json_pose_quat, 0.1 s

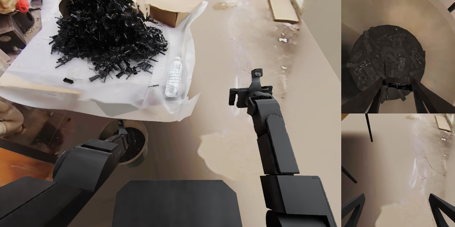R 599 -271 621, 83 -8 -55, -1 -99 13, 99. L 511 272 292, 40 10 -91, 26 -97 0, 45. Base. Camera 219 26 1113, 49 0 -87, 0 -100 0
{"right": {"position": [0.599, -0.271, 0.621], "rotation": [0.058, 0.880, 0.025, 0.471], "gripper": 0.099}, "left": {"position": [0.511, 0.272, 0.292], "rotation": [0.027, -0.970, -0.127, -0.208], "gripper": 0.045}, "base": [0.000, 0.000, 0.000]}

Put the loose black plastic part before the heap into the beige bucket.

{"left": {"position": [0.520, 0.271, 0.292], "rotation": [0.025, -0.969, -0.127, -0.209], "gripper": 0.039}}
